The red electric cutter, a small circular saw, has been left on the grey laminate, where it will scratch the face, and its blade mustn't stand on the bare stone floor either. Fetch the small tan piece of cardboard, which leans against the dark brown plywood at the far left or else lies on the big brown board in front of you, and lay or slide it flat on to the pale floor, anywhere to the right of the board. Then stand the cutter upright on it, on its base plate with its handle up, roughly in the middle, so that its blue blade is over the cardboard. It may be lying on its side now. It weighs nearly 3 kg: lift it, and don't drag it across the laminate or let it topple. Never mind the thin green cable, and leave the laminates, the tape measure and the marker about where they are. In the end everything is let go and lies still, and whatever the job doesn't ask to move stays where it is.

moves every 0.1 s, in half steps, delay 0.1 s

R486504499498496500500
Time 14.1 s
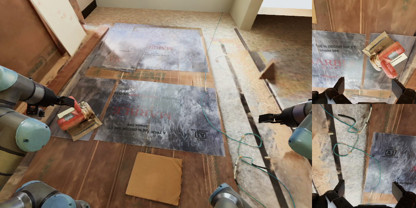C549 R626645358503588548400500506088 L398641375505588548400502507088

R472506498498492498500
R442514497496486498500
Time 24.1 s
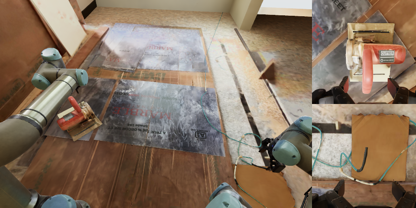C549 R638697335500600500492500400088 L370684431489599513426500433075

R502494500 L498508502
hold
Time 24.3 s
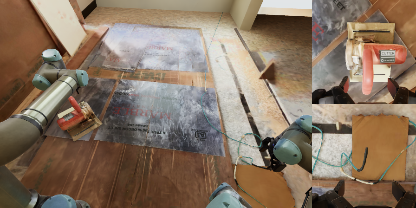C549 R638697335500600500492500400088 L370685431489599513426500433075

hold
hold
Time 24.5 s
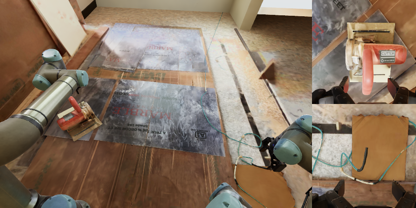C549 R638697335500600500492500400088 L370685431489599513426500433075

hold
L496512500
L494526499500502500500
L490548501
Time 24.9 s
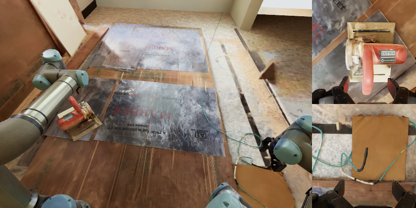C549 R638697335500600500492500400088 L369687431489599513426500433075

L490560503
L490564503
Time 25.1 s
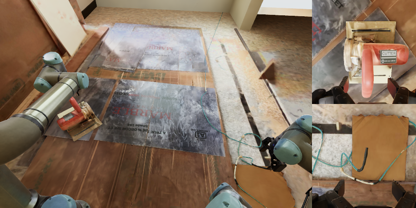C549 R638697335500600500492500400088 L368692432489599513425500434075

L492562503
L494558505
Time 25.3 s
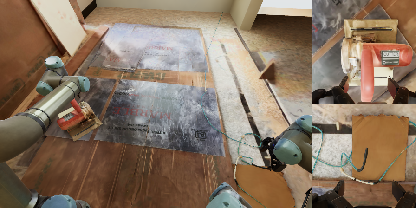C549 R638697335500600500492500400088 L368698432489599513425500434075

L494556505
L496542504500502500460
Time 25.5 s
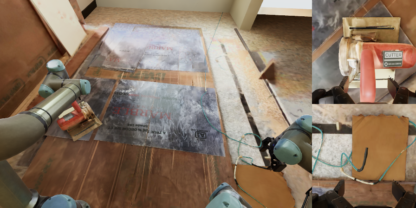C549 R638697335500600500492500400088 L367703433489599513425500434075

L496528502500502500460
L498512502500502500460
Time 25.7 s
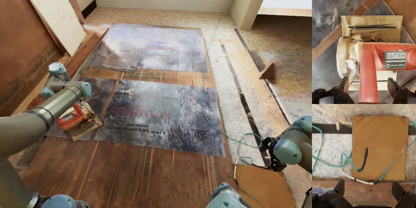C549 R638697335500600500492500400088 L367705433489599513425500434059

L498506500500500500460
L500502498500500500460
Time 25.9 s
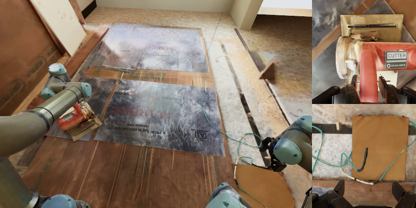C549 R638697335500600500492500400088 L367706433489599513424500435034

L500502498500500500466
L498502498500500502471
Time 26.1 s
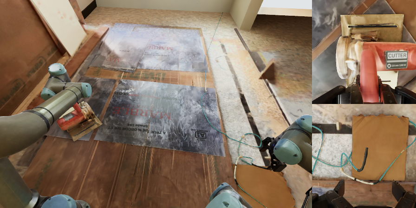C549 R638697335500600500492500400088 L367706433489599513424500435030

L498502498500500502471
L498498500498500502471
